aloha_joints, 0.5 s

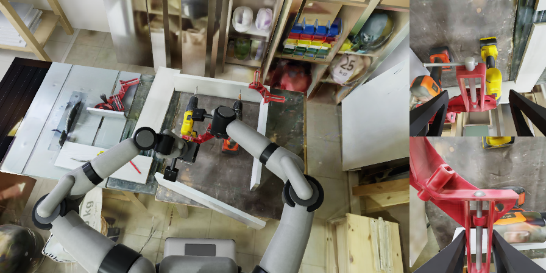R joints -96 26 -76 -83 32 61 -66, 483 -61 283, 2 7 -100, 96 -28 0, 29. L joints -73 56 -52 -119 -33 -52 -70, 410 66 297, 36 -10 -93, 29 96 1, 68. Camera 43 -3 1172, 43 0 -90, 2 -100 2
[-1.268, 0.972, -0.907, -2.083, -0.569, -0.906, -1.222, 0.76, -1.675, 0.455, -1.321, -1.446, 0.559, 1.065, -1.159, 0.32]

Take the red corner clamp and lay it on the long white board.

[-1.227, 0.958, -0.917, -2.094, -0.616, -0.883, -1.208, 0.73, -1.675, 0.455, -1.321, -1.446, 0.558, 1.065, -1.159, 0.00]
